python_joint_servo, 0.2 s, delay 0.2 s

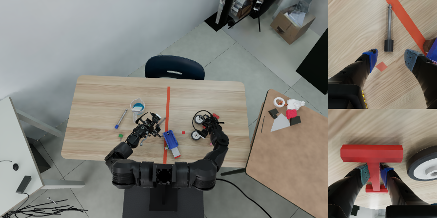R joints 46 31 -79 31 -75 26 29, 336 -290 13, 20 -15 -97, 58 81 0, 14. L joints -21 -25 49 75 -31 -5 41, 312 62 60, 40 -34 -85, -65 -76 -1, 39. Camera -41 -6 1324, 35 1 -94, 2 -100 -1
right.servo_j([0.795, 0.536, -1.384, 0.540, -1.301, 0.461, 0.502])
right.gripper.move(0.014)
left.servo_j([-0.366, -0.437, 0.847, 1.305, -0.538, -0.088, 0.710])
left.gripper.move(0.039)

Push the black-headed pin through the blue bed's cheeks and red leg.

right.gripper.move(0.000)
left.servo_j([-0.200, -0.520, 0.826, 1.244, -0.481, -0.148, 0.229])
left.gripper.move(0.040)
